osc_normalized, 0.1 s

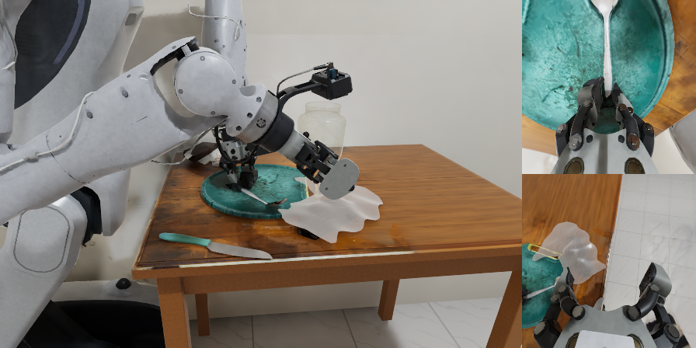R 450 -246 161, 80 12 -59, 15 -99 0, 121. L 318 31 19, 16 -27 -95, -86 -51 0, 13. Camera 282 -727 364, 10 92 -38, 99 -11 0

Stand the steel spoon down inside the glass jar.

[0.000, 0.000, 0.000, 0.000, 0.000, 0.000, -1.00, 0.008, -0.005, 0.116, 0.003, -0.006, -0.008, 0.97]
